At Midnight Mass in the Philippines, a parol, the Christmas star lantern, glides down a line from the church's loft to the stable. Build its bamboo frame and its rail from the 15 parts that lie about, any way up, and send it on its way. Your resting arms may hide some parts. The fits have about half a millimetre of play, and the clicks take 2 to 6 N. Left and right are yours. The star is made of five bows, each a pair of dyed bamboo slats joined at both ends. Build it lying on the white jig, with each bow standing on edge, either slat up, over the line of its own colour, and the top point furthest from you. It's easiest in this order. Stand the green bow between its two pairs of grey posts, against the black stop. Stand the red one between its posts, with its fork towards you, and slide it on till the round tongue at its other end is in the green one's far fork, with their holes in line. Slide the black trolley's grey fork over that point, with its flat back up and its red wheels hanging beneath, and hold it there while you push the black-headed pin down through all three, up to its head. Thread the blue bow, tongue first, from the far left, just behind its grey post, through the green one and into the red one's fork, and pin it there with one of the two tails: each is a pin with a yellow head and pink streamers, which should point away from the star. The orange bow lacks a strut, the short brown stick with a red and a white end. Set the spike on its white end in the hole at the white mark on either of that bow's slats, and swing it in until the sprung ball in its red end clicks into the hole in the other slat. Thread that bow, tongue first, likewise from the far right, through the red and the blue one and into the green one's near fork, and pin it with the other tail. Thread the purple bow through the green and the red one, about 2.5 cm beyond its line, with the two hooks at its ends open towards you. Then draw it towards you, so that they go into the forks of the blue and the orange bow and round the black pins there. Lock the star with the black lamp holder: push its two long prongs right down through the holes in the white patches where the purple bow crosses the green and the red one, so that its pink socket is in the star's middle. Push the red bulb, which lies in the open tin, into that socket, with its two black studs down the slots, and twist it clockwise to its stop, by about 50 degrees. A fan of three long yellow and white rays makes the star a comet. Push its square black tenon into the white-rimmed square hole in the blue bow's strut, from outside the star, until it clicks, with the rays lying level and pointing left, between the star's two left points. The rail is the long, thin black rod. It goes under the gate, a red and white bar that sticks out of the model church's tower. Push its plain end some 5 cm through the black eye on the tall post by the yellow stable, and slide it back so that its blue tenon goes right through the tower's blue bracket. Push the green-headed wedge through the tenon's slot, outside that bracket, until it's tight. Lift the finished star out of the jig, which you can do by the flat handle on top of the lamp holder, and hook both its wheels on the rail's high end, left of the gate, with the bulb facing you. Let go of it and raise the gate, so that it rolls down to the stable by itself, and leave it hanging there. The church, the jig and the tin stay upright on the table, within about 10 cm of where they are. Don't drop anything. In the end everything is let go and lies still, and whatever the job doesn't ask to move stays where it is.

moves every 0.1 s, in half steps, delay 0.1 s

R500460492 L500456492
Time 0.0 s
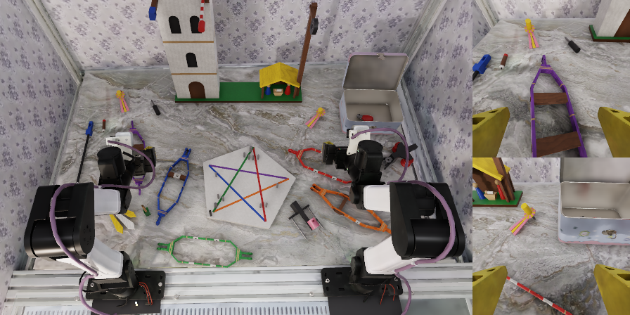C561 R575723383501547588600499499093 L413725381493548587600501507093

R501420483 L502414482
R494380479496500501500 L511372479494500497500
R488358481494500503500 L518356484489500494500
R474390481474500507500 L536398483468500489500
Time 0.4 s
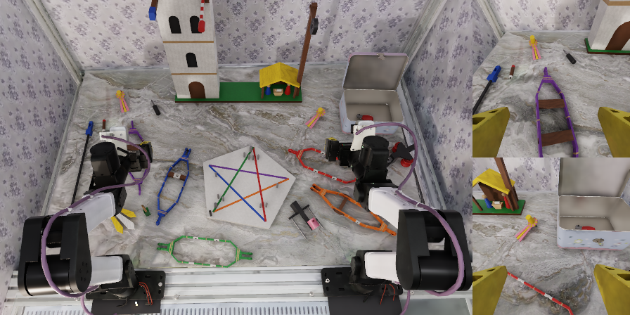C561 R575705382501543590600499499093 L414706380493544590600501507093

R462438470453500511500 L555450474447502484500
R455474457439502510500 L560486456433498483500
R460484442435506509500 L555488441430494486500
R466484422433508504500 L549482420428490490500
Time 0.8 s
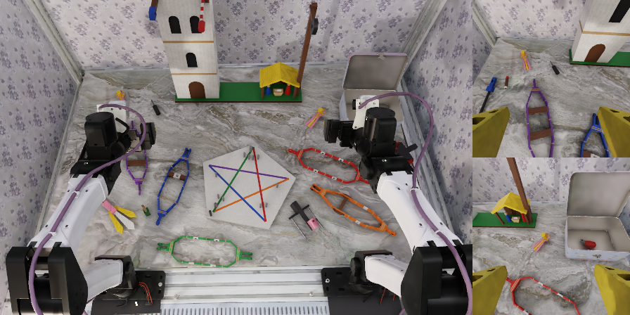C561 R567690381496557582600503503093 L424692380501560580600494503093

R471480410432510503500 L544474403429490494500
R481472390434512499500 L533464383429488500500
R487466376435512494500 L524458367430486504500
R499464363437512490500 L510456352433486510500
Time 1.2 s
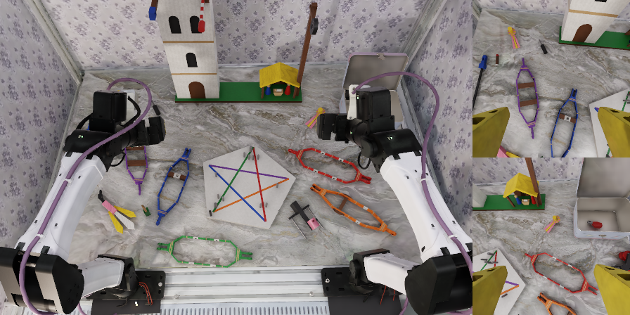C561 R560681371495575566600506501093 L433682369503579561599492506093

R508464355437512487500 L500456343436486513500
R515484386451512488500 L488480375450488513500
R520504419464512490500 L481500411463488513500
R522520447475510490500 L480516445474490510500
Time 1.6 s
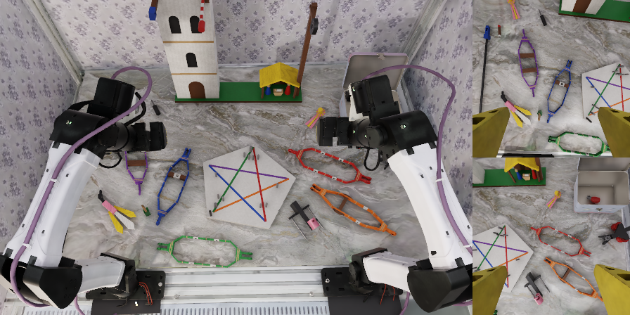C561 R559674357498587550600503498093 L435675354500590543599496510093

R516512467483508494500 L483510467483492508500
R512504478489506494500 L490500480490496507500
R509502483493506495500 L491498484494496505500
R507498490496504496500 L493496490497498506500
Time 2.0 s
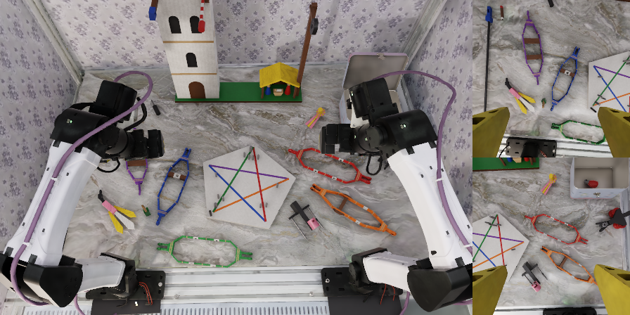C561 R561676354501590543600501496093 L433676351497593537599499512093

R505496493 L496496493
R503494497 L497494497
L500496500
hold
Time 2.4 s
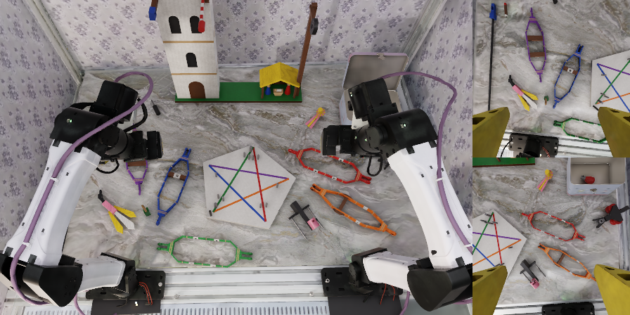C561 R561676353503590543600499495093 L433676350495593536599501513093

hold
hold
hold
R473514509501486501460
R447526519501474501460
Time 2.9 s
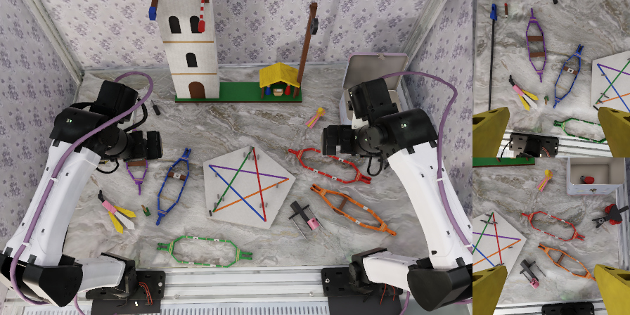C561 R561676353503590543600499495074 L433676350495593536599501513093

R438534521501470501466
R428546528501464501486
R420550528503460503493
R421544526504462504500
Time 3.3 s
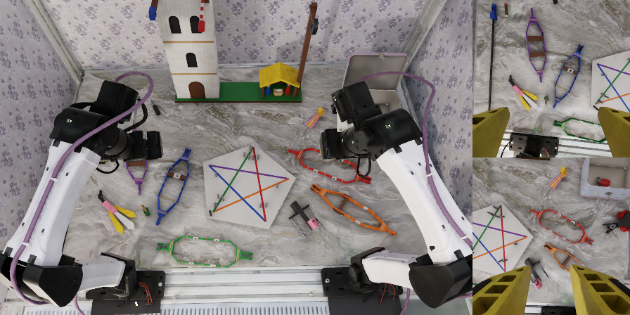C561 R552681354498591541600498510041 L433676350495593536599501513093

R417544522505460506500
R414546519505458506500
R419544515504460507500
R415546511504458507500
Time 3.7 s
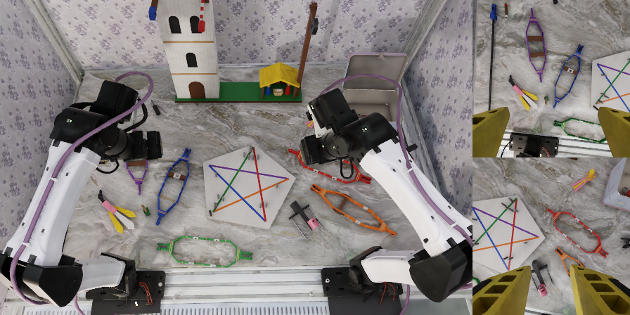C561 R541687355490591540596498527041 L433676350495593536599501513093

R412548505504458507500
R416546501504460507500
R414548495504458507500
R414550492504456507500
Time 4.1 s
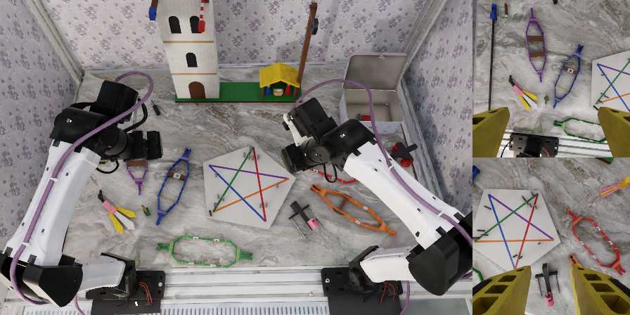C561 R530693354483591538590498543041 L433676350495593536599501513093

R417546489504458507500
R417548484505458509500
R417550478505458509500
R422546477504460510500
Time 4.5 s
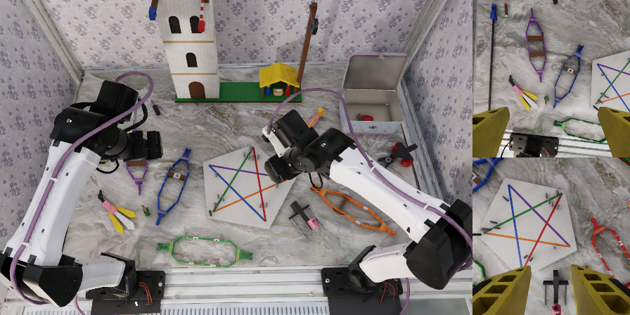C561 R519700350476591535580498559041 L433676350495593536599501513093

R420548473504458510500
R421548467504456510500
R426548464502458509500
R427548459502458509500
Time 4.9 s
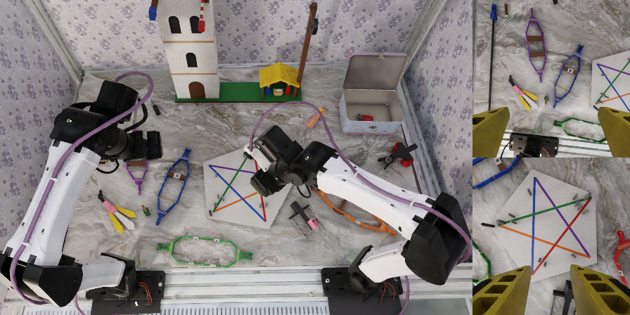C561 R509706344469590530568499573041 L433676350495593536599501513093

R428548455504456510500
R434546455504458510500
R436548451502458511500
R436548445502456511500
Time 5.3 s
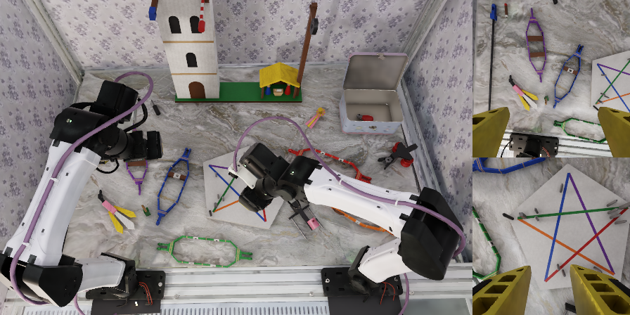C561 R501713337464590524554499584041 L433676350495593536599501513093

R441546445502458511500
R443546438502456511500
R447544440502458511500
R450542440501460510500
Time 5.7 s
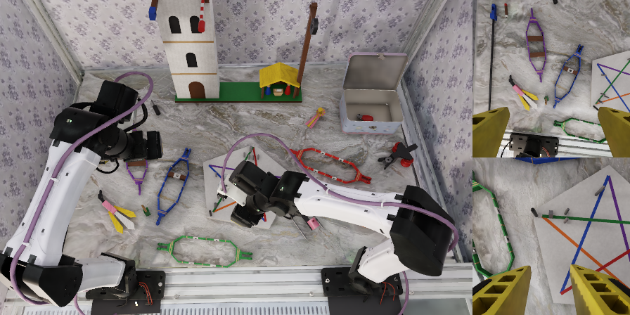C561 R494719328459589518538499593040 L433676350495593536599501513093

R464532457501470510500
R469526463501474510500
R476524465501476510500
R476524462500474508500
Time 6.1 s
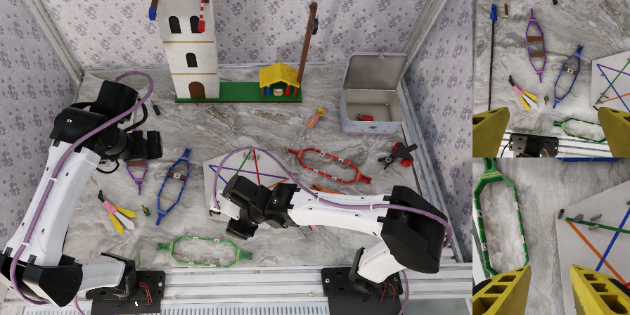C561 R490723322456589514528498596040 L433676350495593537599501513093

R480526464498476507500
R483524470498478507500
R486522472498480507500
R487522474498482507500
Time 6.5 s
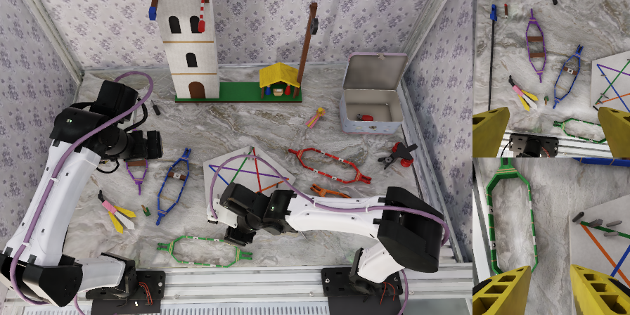C561 R488725318454588511521498598040 L433676350495593537599501513093

R487522474498482507500
R486522472498482507500
R488520475497484506500
R491516481497486506500
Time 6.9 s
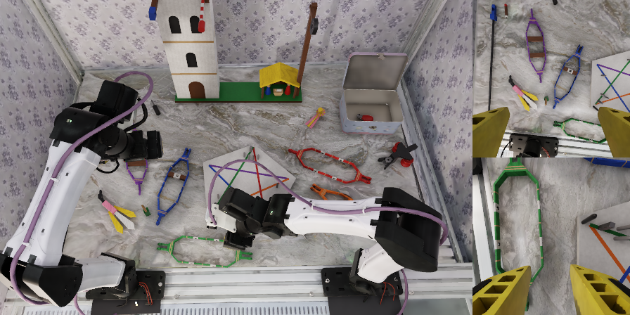C561 R487726316453588510517498599040 L433676350495593537599501513093

R492514486497488506500
R495512488497490506500
R495514488497490506500
R495514488497490506500
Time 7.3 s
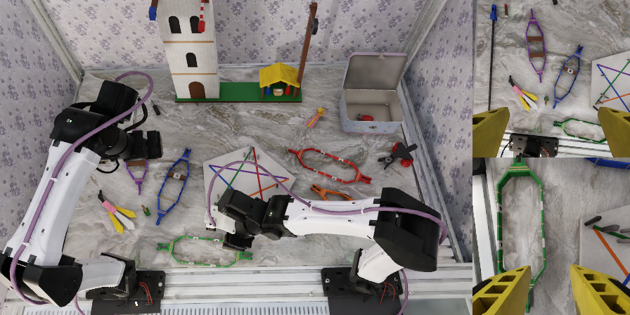C561 R487726316453588509516498599040 L433676350495593537599501513093

R496510490498492504500
R495504494498494504500
R496500498
hold
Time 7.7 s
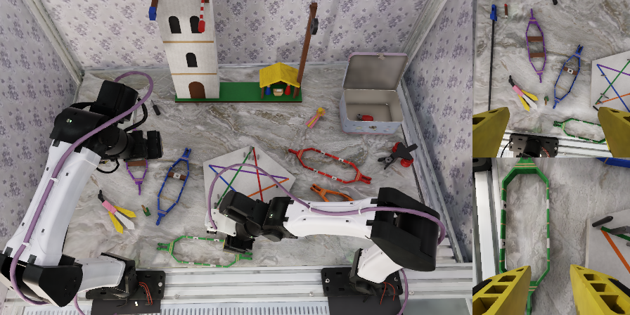C561 R486728314451587506512500599040 L433676350495593537599501513093

hold
hold
hold
R491516502
R481528503503502500500
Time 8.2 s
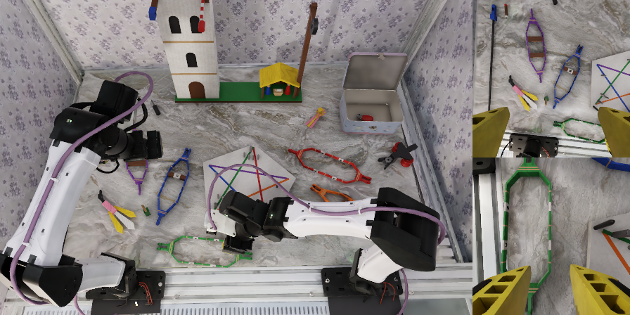C561 R486728314450587506511500599040 L433676350495593537599501513093

R480528505
R480522505
R481514503503504503500
R481516503
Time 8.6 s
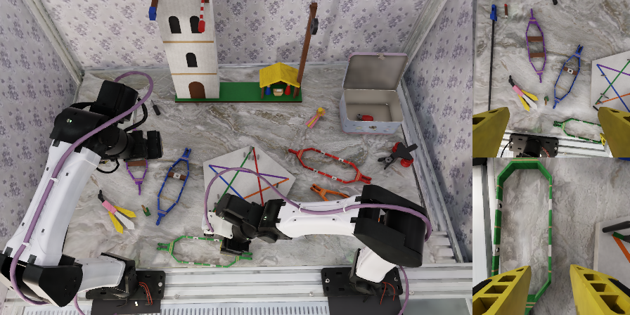C561 R483733314451587505510500599040 L433676350495593537599501513093

R487512504
R490512504
R491510505
R493514504501504499500
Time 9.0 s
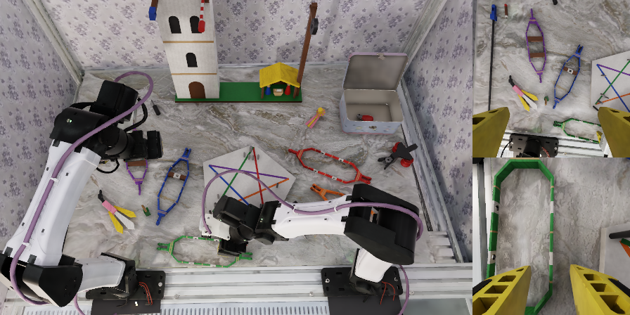C561 R482735314450587505510500600040 L433676350495593537599501513093

R494518503
R497514503
R494506503
R497500503
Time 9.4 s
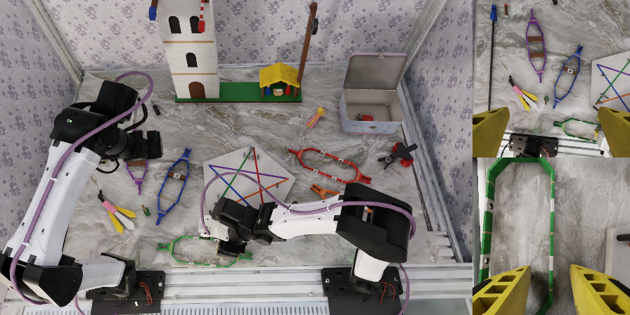C561 R481738314451587504509500600040 L433676350495593537599501513093

hold
hold
hold
hold
hold
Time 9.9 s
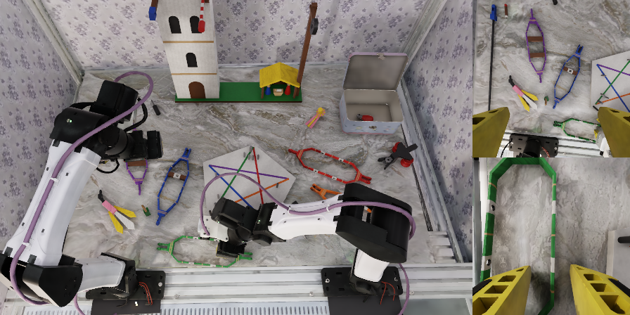C561 R481738313451587504509500600040 L433676350495593537599501513093

hold
R500500503500502500460
R499500501500502500460
R500500500500500500483
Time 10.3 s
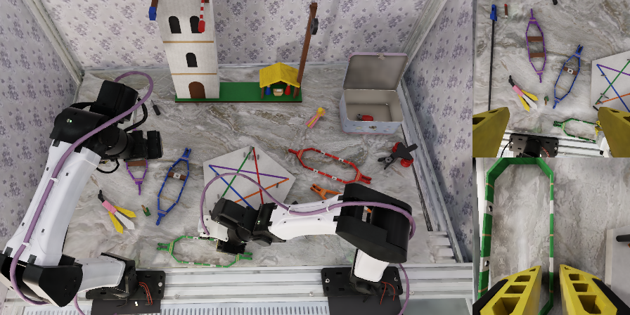C561 R481738314451587505511500599004 L433676350495593537599501513093

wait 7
R500464500
R500426500
R485404522504492510497
R470384544508484523497
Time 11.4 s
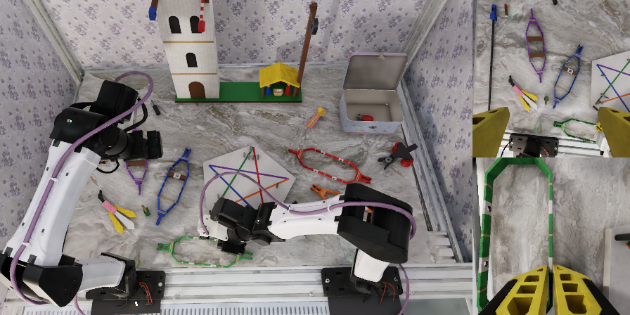C561 R481734314452587505511500599004 L433676350495593537599501513093

R461398563514476533497
R464420576515472537497
R471442551514474530497
R460436551521470538497
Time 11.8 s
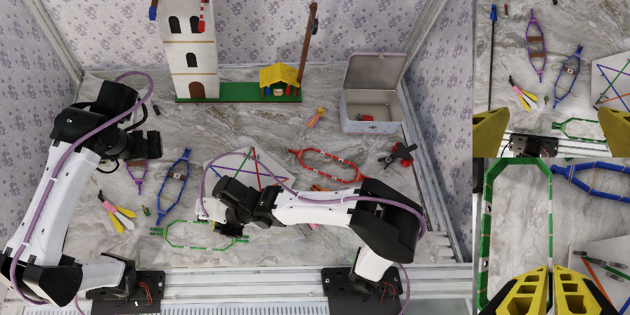C561 R478726325442581507506496600004 L433676350495593537599501513093

R452432557526466544497
R456428576532466547497
R462428586538466547497
R471430581542466546497
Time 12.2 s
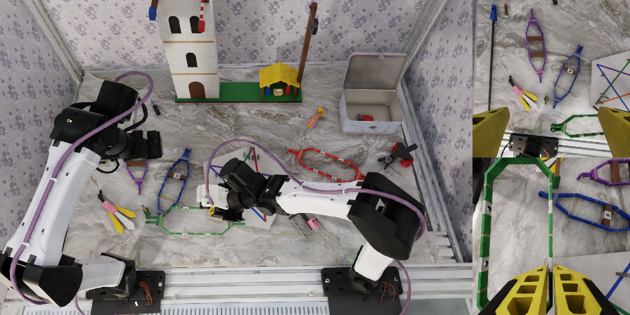C561 R475721335430571508497486599004 L433676350495593537599501513093

R474426575546464544497
R480426570549466545497
R486432567551466543497
R490438560552466542497
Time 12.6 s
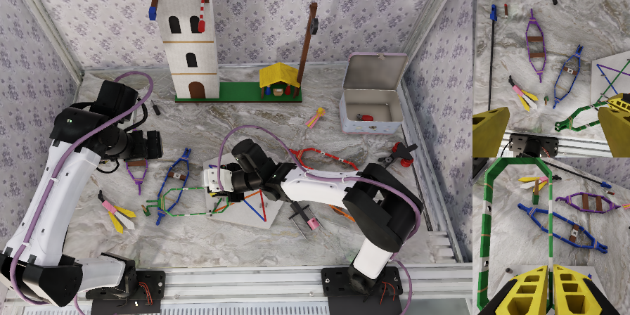C561 R474714347418556512490466594004 L433676350495593537599501513093

R495446556552466539497
R501452551552468536497
R504454545554468535497
R510454540557468535497
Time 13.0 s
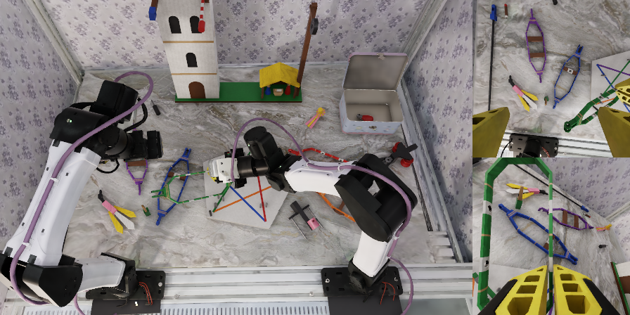C561 R474711357410541513487446583004 L433676350495593537599501513093

R516456535558470534497
R523458531560472532497
R527460527560472529497
R530462524561474528497
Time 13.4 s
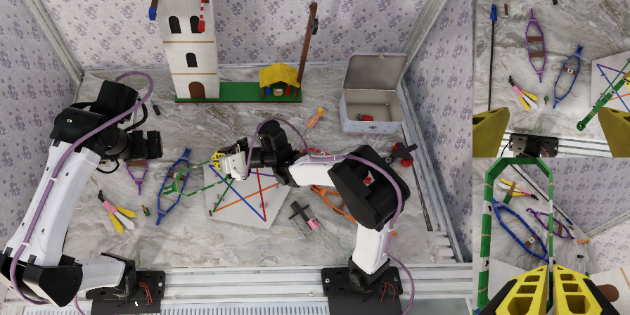C561 R478709364404527511488427567004 L433676350495593537599501513093

R533466521563474527497
R538470514563476524497
R541474512564476523497
R542476507561478520497
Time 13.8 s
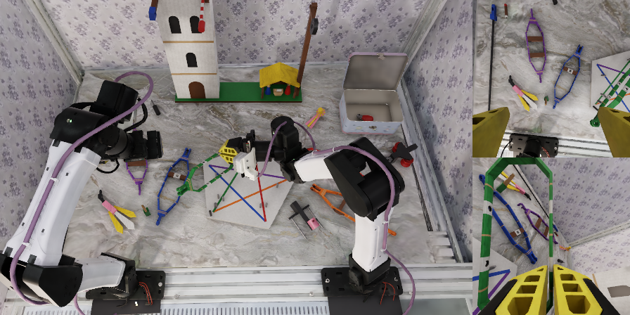C561 R483707369401514509491412546004 L433676350495593537599501513093

R542478505560480518497
R540482499552482515497
R534486496546484512497
R531490496542486510497
